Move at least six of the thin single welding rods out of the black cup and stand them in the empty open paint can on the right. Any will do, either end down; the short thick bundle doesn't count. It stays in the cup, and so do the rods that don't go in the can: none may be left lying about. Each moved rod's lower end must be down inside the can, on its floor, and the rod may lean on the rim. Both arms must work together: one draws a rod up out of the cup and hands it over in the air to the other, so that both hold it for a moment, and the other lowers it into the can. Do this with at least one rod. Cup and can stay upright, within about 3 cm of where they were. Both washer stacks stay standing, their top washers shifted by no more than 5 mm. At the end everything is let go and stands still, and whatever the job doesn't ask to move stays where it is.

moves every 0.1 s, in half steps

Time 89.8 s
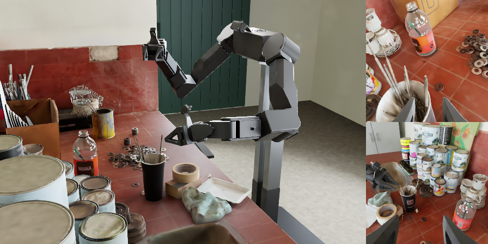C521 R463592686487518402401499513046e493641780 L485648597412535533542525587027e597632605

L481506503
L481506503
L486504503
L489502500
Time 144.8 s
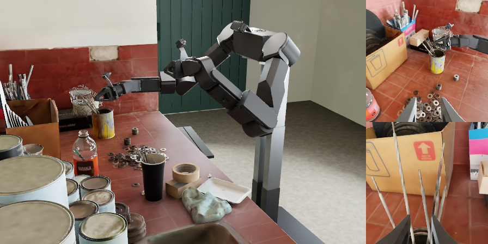C521 R392652736426522437439516577022e498642798 L483594644426524562564500577024e577632609

R572416565501500507500
R565404582509502508500
R567392574514500513500
R572396565517498511500
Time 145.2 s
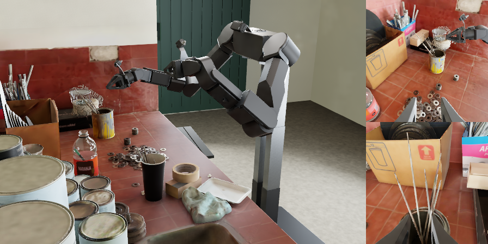C521 R405639748426528438438510578022e508646810 L483594644426524562564500577024e577632609

R577406565518496508500
R576410567518498508500
R544434545511500509500
R519462517503500508500
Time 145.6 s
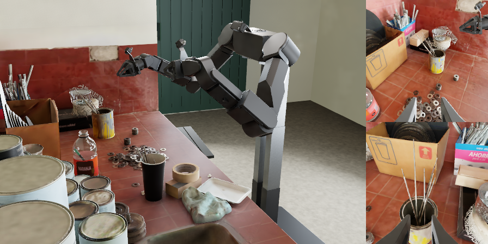C521 R416627758426533441437500578022e513644821 L483594644426524563564500577024e577632609

R506486507
R504490506
R504490506
R504490506
R504492506
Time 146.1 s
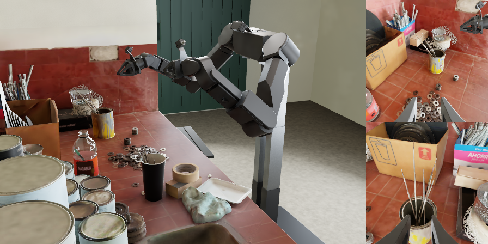C521 R416626759426532441437499578022e514643821 L483594645426524563565500576024e577632610

R502496505
hold
hold
hold
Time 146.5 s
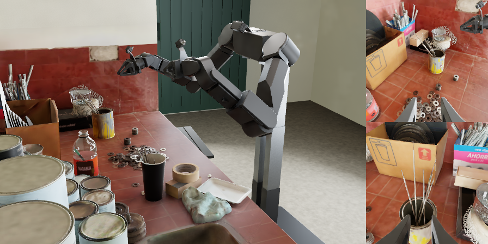C521 R416626759426532441437500578022e514644821 L483594645426524563565500576024e577632610

hold
hold
hold
hold
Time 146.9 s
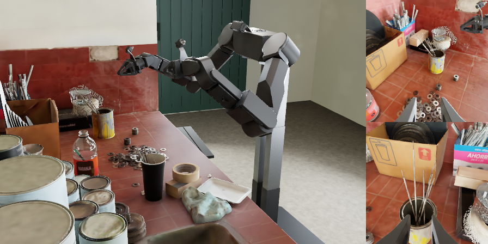C521 R416626759426532441437500578022e514644821 L483594645426524563565500576024e577632610

hold
hold
hold
hold
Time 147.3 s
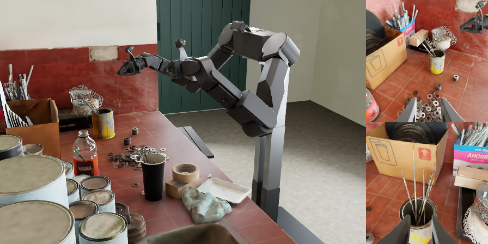C521 R416626759426532441437500578022e514644821 L483594645426524563565500576024e577632610

done
